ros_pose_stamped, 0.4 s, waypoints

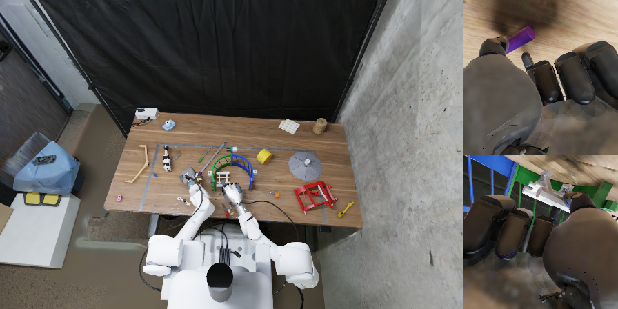R 458 60 51, 67 23 -70, -71 -4 -70, 11, tips -67 -153 227, -66 -171 228, -31 -138 134, -12 -143 127, 7 -146 125. L 532 219 22, 29 -18 -94, 52 86 0, 26, tips -52 153 219, -52 189 220, -18 147 127, 0 153 117, 17 159 112. Camera -125 -11 1378, 51 2 -86, 5 -100 1
right_pose: {position: {x: 0.4583, y: 0.0596, z: 0.0509}, orientation: {x: -0.695, y: 0.606, z: -0.193, w: 0.335}}
right_gripper: {position: 0.0110}
right_thumb: {thumb_x: -0.0671, thumb_y: -0.1527, thumb_z: 0.2269}
right_index: {index_x: -0.0661, index_y: -0.1711, index_z: 0.2275}
right_middle: {middle_x: -0.0306, middle_y: -0.1376, middle_z: 0.1344}
right_ring: {ring_x: -0.0122, ring_y: -0.1426, ring_z: 0.1270}
right_little: {little_x: 0.0066, little_y: -0.1461, little_z: 0.1254}
left_pose: {position: {x: 0.5319, y: 0.2188, z: 0.0225}, orientation: {x: 0.264, y: 0.949, z: -0.047, w: 0.166}}
left_gripper: {position: 0.0257}
left_thumb: {thumb_x: -0.0516, thumb_y: 0.1528, thumb_z: 0.2192}
left_index: {index_x: -0.0518, index_y: 0.1890, index_z: 0.2203}
left_middle: {middle_x: -0.0178, middle_y: 0.1470, middle_z: 0.1266}
left_ring: {ring_x: -0.0004, ring_y: 0.1529, ring_z: 0.1172}
left_little: {little_x: 0.0172, little_y: 0.1589, little_z: 0.1121}

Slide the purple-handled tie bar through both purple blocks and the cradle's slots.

right_pose: {position: {x: 0.4584, y: 0.0597, z: 0.0510}, orientation: {x: -0.696, y: 0.606, z: -0.192, w: 0.334}}
right_gripper: {position: 0.0000}
right_thumb: {thumb_x: -0.0672, thumb_y: -0.1526, thumb_z: 0.2270}
right_index: {index_x: -0.0660, index_y: -0.1709, index_z: 0.2275}
right_little: {little_x: 0.0066, little_y: -0.1462, little_z: 0.1253}
left_pose: {position: {x: 0.5347, y: 0.2184, z: 0.0103}, orientation: {x: 0.261, y: 0.950, z: -0.047, w: 0.166}}
left_gripper: {position: 0.0253}
left_ring: {ring_x: -0.0004, ring_y: 0.1529, ring_z: 0.1173}
